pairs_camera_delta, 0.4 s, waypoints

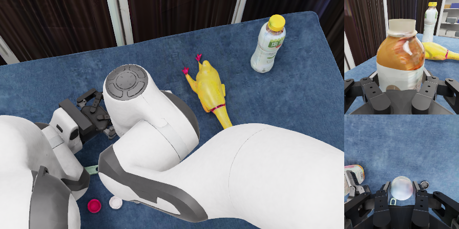R -69 75 933, 1 39 92, 37 85 -36, 38. L -132 -34 1045, 70 -52 49, 69 67 -28, 64. Camera 1038, 0 -38 -93

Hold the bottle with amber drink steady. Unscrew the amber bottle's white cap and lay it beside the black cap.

R: position x=+22 y=+73 z=+49 rotation rx=+0.4 ry=+5.2 rz=+13.2 grip=-38 | L: position x=+0 y=+0 z=+0 rotation rx=+0.0 ry=+0.0 rz=+0.1 grip=-40
